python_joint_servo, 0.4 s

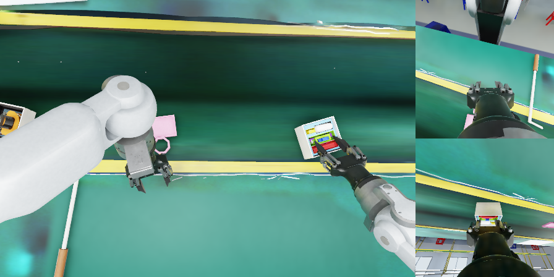R joints 3 18 -81 98 -95 7 -12, 532 -357 59, 67 19 -72, -28 96 -1, 50. L joints -20 -65 87 -69 -25 -34 78, 411 93 94, -47 -11 -88, -29 96 4, 54. Camera 430 12 868, 13 -6 -99, 0 -100 6
right.servo_j([0.056, 0.322, -1.410, 1.714, -1.661, 0.114, -0.217])
right.gripper.move(0.050)
left.servo_j([-0.343, -1.130, 1.517, -1.213, -0.441, -0.587, 1.367])
left.gripper.move(0.054)

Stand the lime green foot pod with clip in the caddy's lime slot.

right.servo_j([0.174, 0.177, -1.355, 1.872, -1.644, 0.284, -0.213])
right.gripper.move(0.060)
